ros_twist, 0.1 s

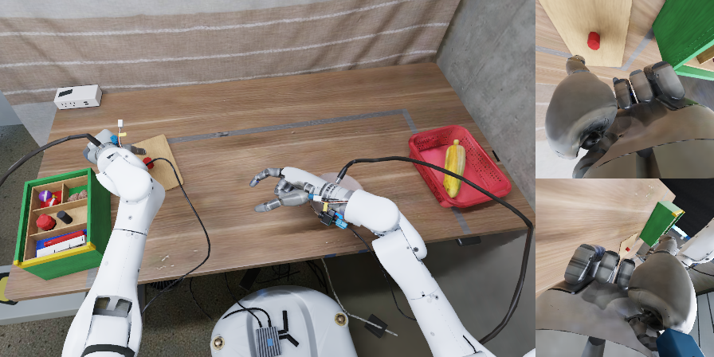R 444 40 175, -12 87 -48, -97 1 26, 69, tips -59 -123 235, -55 -205 235, -20 -142 134, 1 -143 131, 21 -149 124. L 699 372 110, 24 -14 -96, 50 87 0, 69, tips -74 127 220, -74 209 220, -32 149 122, -11 150 120, 9 156 113. Camera 68 86 850, 53 -10 -84, -18 -98 0

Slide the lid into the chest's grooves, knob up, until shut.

right_twist: {linear: {x: 0.000, y: 0.000, z: 0.000}, angular: {x: 0.00, y: 0.00, z: 0.00}}
right_gripper: {position: 0.072}
right_thumb: {thumb_x: 0.000, thumb_y: 0.000, thumb_z: 0.000}
right_index: {index_x: 0.000, index_y: 0.000, index_z: 0.000}
right_middle: {middle_x: 0.000, middle_y: 0.000, middle_z: 0.000}
right_ring: {ring_x: 0.000, ring_y: 0.000, ring_z: 0.000}
right_little: {little_x: 0.000, little_y: 0.000, little_z: 0.000}
left_twist: {linear: {x: 0.044, y: -0.031, z: -0.043}, angular: {x: 0.00, y: 0.00, z: 0.00}}
left_gripper: {position: 0.072}
left_thumb: {thumb_x: 0.000, thumb_y: 0.000, thumb_z: 0.000}
left_index: {index_x: 0.000, index_y: 0.000, index_z: 0.000}
left_middle: {middle_x: 0.000, middle_y: 0.000, middle_z: 0.000}
left_ring: {ring_x: 0.000, ring_y: 0.000, ring_z: 0.000}
left_little: {little_x: 0.000, little_y: 0.000, little_z: 0.000}
